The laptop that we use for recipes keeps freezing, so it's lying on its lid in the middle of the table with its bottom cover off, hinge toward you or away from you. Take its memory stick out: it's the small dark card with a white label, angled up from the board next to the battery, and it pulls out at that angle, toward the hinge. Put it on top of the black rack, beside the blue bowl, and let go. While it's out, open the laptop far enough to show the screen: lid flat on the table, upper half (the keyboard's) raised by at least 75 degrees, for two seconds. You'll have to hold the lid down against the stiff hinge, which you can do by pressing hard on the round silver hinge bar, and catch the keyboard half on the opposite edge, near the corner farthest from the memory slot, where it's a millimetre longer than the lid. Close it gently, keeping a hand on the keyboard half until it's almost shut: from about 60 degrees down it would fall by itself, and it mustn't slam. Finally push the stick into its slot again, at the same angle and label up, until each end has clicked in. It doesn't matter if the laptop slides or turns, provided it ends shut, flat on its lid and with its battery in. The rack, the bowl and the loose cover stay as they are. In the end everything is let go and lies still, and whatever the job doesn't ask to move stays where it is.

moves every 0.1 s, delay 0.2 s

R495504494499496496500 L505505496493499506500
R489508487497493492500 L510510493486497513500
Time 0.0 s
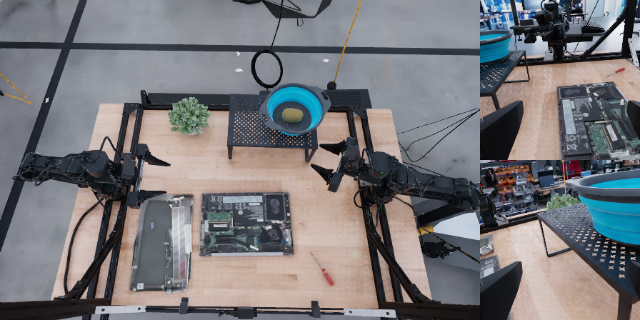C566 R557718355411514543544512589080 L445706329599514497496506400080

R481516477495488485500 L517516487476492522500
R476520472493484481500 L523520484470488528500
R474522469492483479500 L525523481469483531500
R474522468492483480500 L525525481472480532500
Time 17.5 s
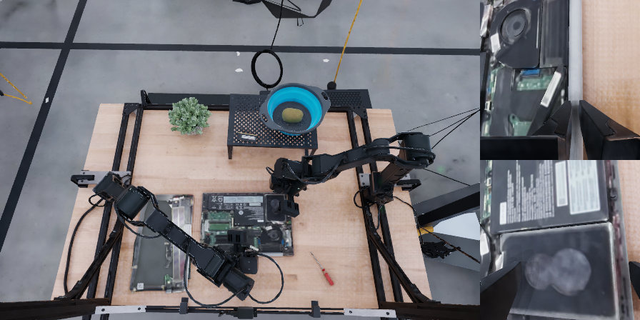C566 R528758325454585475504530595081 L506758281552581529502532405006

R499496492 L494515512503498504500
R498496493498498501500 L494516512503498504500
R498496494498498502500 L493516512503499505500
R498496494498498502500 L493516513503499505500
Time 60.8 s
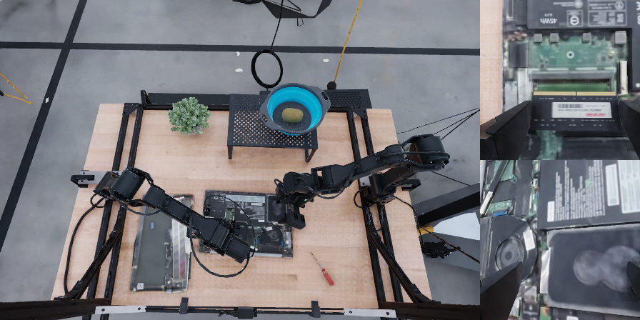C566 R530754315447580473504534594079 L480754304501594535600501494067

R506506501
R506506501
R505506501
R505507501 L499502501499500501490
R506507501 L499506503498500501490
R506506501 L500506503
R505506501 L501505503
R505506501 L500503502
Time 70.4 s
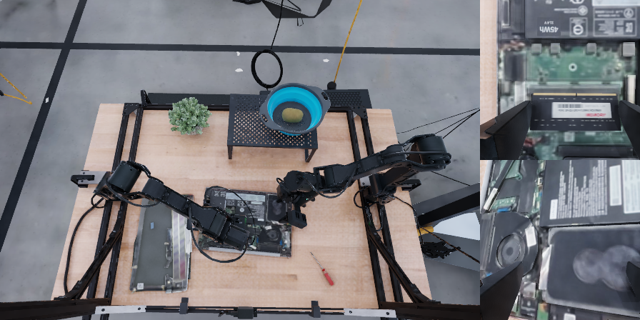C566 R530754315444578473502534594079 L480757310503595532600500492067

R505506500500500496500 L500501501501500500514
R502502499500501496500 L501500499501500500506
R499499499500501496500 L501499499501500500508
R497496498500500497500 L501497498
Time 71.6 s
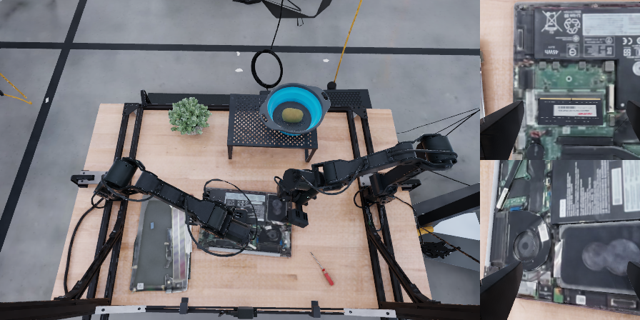C566 R533743314452584473506533594080 L480742313502594533600500492079

R504488500 L500491501
R501495499 L500498500
hold
hold
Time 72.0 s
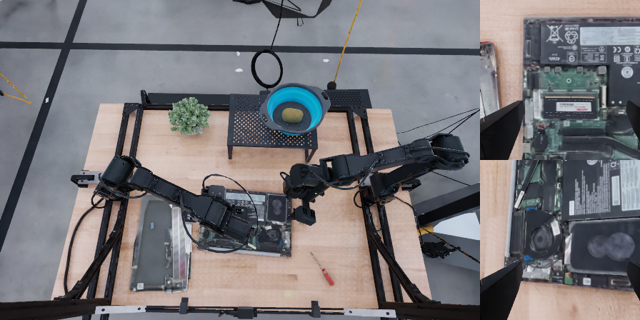C566 R535737314452584473506533594080 L480738313502594533600501492079

hold
hold
hold
hold
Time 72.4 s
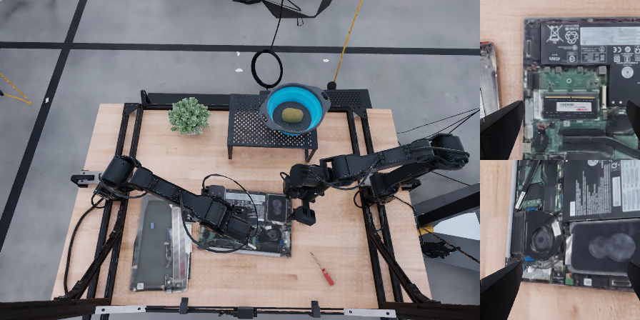C566 R535737314452584473506533594080 L480738313502594533600501492079

hold
hold
hold
hold
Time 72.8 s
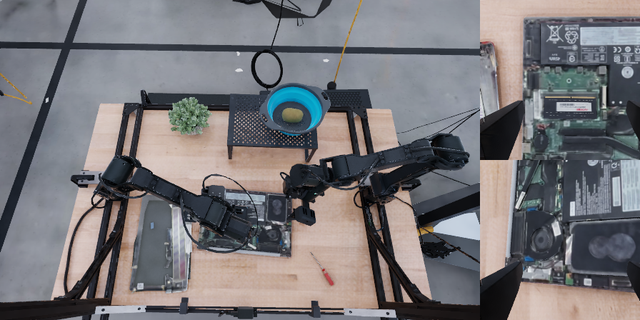C566 R535737314452584473506533594080 L480738313502594533600501492079

hold
hold
hold
hold
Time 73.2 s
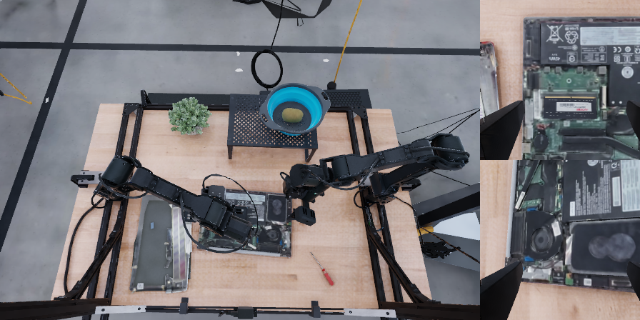C566 R535737314452584473506533594080 L480738313502594533600501492079

done
